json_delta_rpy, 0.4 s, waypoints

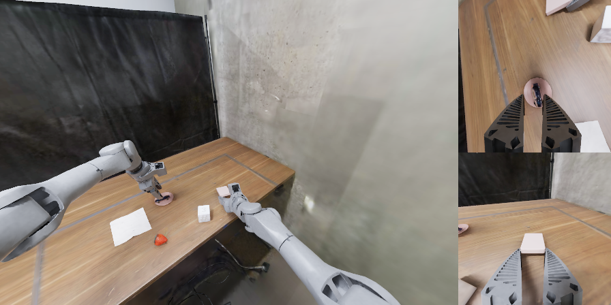R 710 42 17, 80 30 -52, 35 -94 -1, 61. L 693 381 65, 36 -7 -93, -88 -36 -31, 49. Base. Camera 50 26 679, 86 0 -51, -1 -100 0

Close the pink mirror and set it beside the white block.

{"right": {"position": {"x": 0.1, "y": 2.4, "z": 1.8}, "rotation": {"roll": -0.1, "pitch": -0.4, "yaw": 0.3}, "grip": 0.42}}
